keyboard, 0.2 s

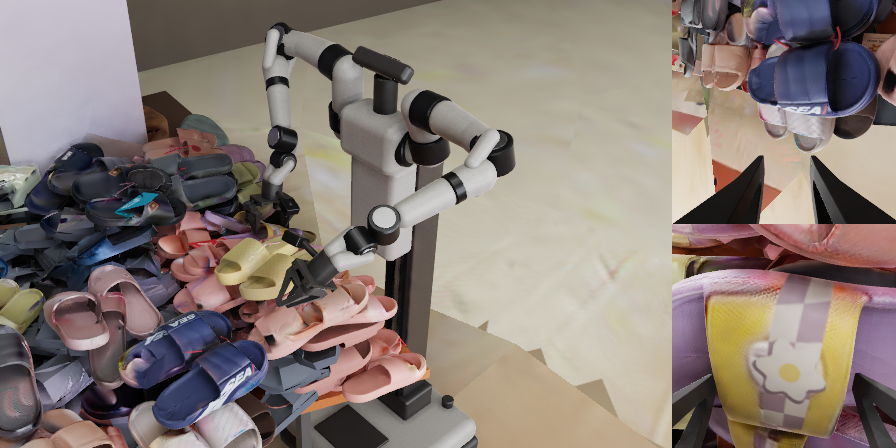R -182 1189 1720, -10 97 -23, -80 -21 -56, 89. L -101 991 1174, -71 70 -12, 50 61 61, 29. Base. Camera 1382, 0 56 83, 100 0 0

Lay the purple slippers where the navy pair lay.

R> d1 f1 w1 x40
